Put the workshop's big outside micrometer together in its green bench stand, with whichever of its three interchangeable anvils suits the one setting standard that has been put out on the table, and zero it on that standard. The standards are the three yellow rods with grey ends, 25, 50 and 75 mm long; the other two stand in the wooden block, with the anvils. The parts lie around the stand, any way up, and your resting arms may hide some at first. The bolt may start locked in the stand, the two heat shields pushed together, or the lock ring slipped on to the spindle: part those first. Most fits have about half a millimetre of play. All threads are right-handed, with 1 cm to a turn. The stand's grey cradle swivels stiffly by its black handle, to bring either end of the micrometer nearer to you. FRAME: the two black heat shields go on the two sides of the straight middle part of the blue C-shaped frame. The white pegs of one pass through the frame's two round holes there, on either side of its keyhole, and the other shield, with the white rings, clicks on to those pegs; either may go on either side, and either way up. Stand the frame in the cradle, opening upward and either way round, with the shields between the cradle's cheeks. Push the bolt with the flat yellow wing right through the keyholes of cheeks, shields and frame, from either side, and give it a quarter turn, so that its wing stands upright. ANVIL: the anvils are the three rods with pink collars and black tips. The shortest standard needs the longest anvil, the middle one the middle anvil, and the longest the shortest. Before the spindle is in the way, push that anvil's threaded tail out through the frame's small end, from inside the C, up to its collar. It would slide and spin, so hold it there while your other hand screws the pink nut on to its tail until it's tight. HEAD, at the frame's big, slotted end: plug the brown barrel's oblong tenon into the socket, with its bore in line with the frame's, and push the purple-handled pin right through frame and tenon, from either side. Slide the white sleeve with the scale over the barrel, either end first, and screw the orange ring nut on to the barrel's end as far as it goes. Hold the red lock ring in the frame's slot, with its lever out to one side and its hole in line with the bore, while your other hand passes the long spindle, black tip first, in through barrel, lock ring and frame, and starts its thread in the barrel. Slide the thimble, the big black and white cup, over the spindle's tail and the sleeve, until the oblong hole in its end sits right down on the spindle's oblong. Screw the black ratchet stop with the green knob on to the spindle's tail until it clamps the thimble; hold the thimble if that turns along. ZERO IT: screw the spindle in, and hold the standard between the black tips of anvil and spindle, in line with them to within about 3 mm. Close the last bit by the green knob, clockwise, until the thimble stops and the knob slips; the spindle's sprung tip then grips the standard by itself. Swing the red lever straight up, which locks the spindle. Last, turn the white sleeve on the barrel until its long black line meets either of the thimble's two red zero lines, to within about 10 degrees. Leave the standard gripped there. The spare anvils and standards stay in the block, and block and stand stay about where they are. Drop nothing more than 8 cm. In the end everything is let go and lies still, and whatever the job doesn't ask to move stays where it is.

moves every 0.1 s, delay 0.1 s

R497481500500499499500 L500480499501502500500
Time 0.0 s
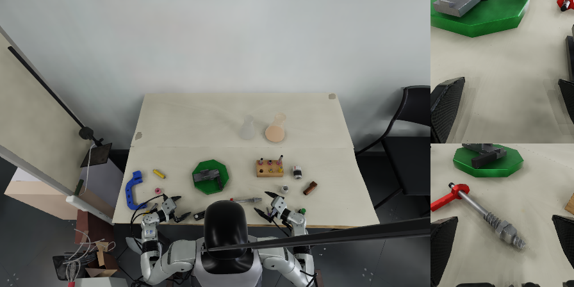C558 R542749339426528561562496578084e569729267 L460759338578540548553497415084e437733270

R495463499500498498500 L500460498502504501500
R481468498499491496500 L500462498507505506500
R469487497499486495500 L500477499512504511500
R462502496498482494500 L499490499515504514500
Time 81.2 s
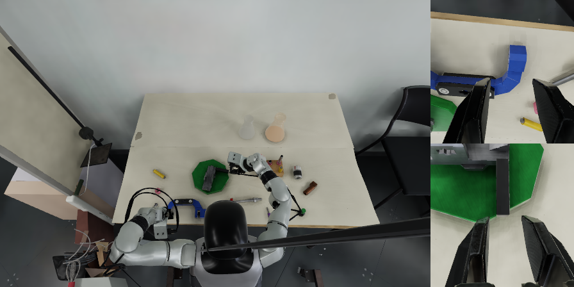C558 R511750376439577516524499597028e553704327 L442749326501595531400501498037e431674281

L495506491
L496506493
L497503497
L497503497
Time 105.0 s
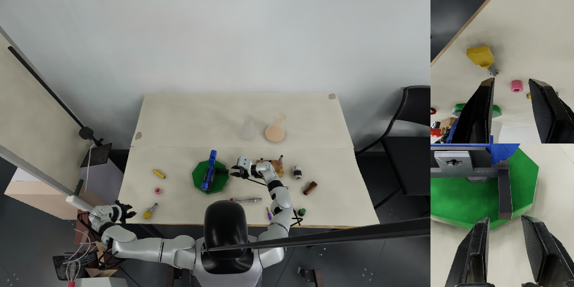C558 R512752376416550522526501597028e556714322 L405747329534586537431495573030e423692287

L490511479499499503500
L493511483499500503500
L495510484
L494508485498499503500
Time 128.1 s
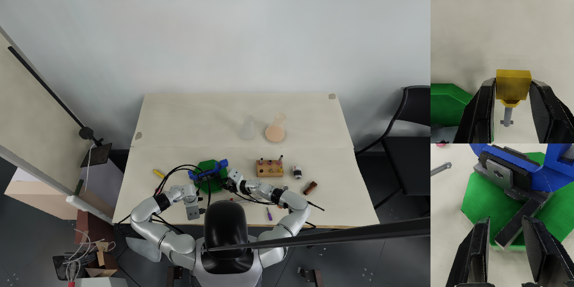C558 R500749360419549533545515588027e567706318 L470753339494599510402496479028e432699310

R500493509489497505500 L531494512504491501490e524497523
R500493508490498506500 L526495515503492501490e523494520
R500493507491498506500 L520497515502493501490
R500492508493499505500 L515499513501493500490
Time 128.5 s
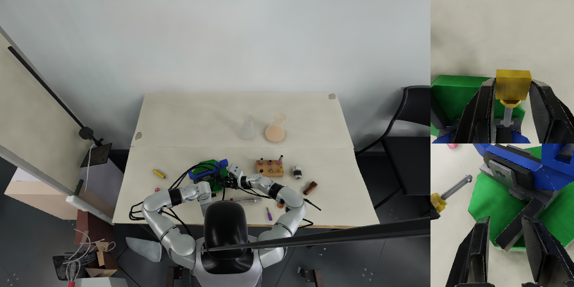C558 R500749361416549521539530587027e565705320 L482752343492599513404496472028e440700319

R500492508495500504500 L512496513502495500490
R500492507497501503500 L506495510503496500490
R499492506497500504500 L505495509503497500490e507490504
R498491506496499505500 L506495509503497500490e508488504
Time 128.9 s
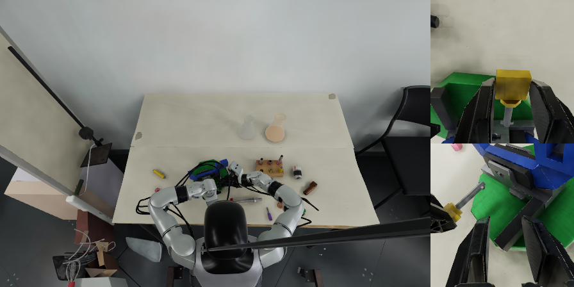C558 R500749361414549516537537585027e563706321 L486753345492599513405496468028e445700322

R499492507496500505500 L507496509
R500492508496500505500 L506498508
R499492508495500505500 L506496509
R499491508495500505500 L507495509
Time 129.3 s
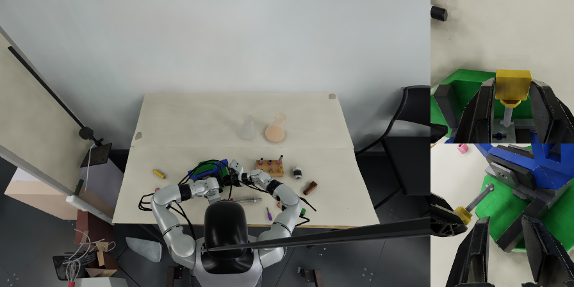C558 R499748362412547511533543584027e561706322 L488754347491599513406496466028e448699324

R500492507497501504500 L505494508502498499490
R500492506499501503500 L503494507
R499492505 L502493505e502492501
R499493505 L502493504e502492501
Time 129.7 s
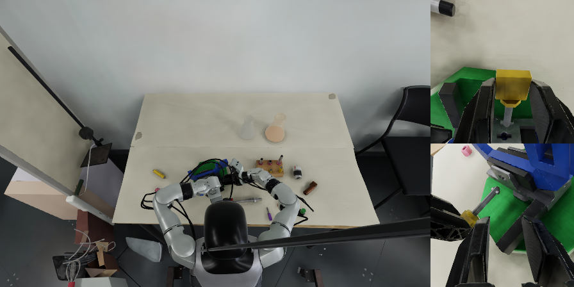C558 R500748362411545508532548582027e560707323 L489754348491599513406496465028e449699325

R499493505 L501494504
R499494504 L500495503
R499496503 L501495503
R500497502 L501495503
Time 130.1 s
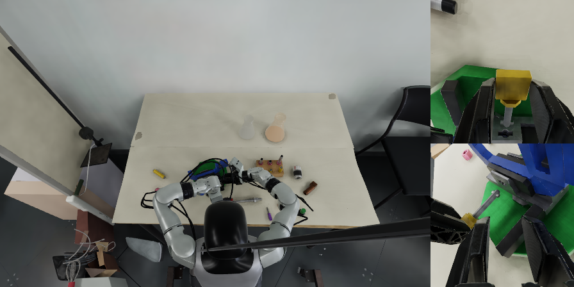C558 R499747363411544509532548582027e559706323 L489753349491599514406496465028e450698325

R500499501 L501497502
hold
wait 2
L500499501500500501490
L500499502500499501490
